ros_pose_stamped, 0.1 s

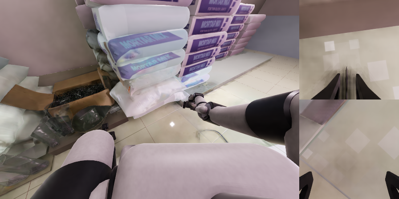R 590 -329 81, 33 -11 -94, -30 -95 0, 89. L 355 395 13, 52 20 -83, 36 -93 0, 19. Base. Camera 66 61 739, 71 0 -71, 0 -100 -1
right_pose: {position: {x: 0.5899, y: -0.3290, z: 0.0812}, orientation: {x: 0.973, y: -0.150, z: 0.175, w: 0.029}}
right_gripper: {position: 0.0895}
left_pose: {position: {x: 0.3547, y: 0.3954, z: 0.0132}, orientation: {x: -0.940, y: -0.177, z: -0.288, w: 0.052}}
left_gripper: {position: 0.0188}
base: {forward: 0.0000, left: 0.0000, turn_left: 0.000}

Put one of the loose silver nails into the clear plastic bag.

right_pose: {position: {x: 0.5898, y: -0.3291, z: 0.0812}, orientation: {x: 0.973, y: -0.150, z: 0.175, w: 0.029}}
right_gripper: {position: 0.0894}
left_pose: {position: {x: 0.3545, y: 0.3956, z: 0.0106}, orientation: {x: -0.940, y: -0.175, z: -0.287, w: 0.053}}
left_gripper: {position: 0.0189}
base: {forward: -0.0002, left: -0.0001, turn_left: 0.000}
